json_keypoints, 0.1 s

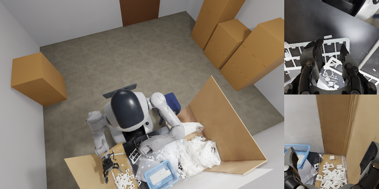R 387 -251 329, 98 18 1, 18 -98 -2, 121. L 195 6 48, -31 -13 -94, -39 92 0, 30. Camera 377 -35 1479, -43 17 -89, 37 93 0
{"right": {"points": [269.1, -271.6, 327.7, 374.9, -181.3, 330.2, 399.6, -319.7, 327.6]}, "left": {"points": [232.7, 21.7, 160.6, 185.4, 29.4, 47.8, 204.9, -16.6, 47.6]}}

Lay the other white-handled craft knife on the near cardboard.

{"right": {"points": [269.1, -271.6, 327.5, 374.8, -181.3, 330.2, 399.6, -319.6, 327.5]}, "left": {"points": [231.7, 49.6, 160.4, 185.2, 62.7, 47.7, 199.4, 14.2, 47.6]}}
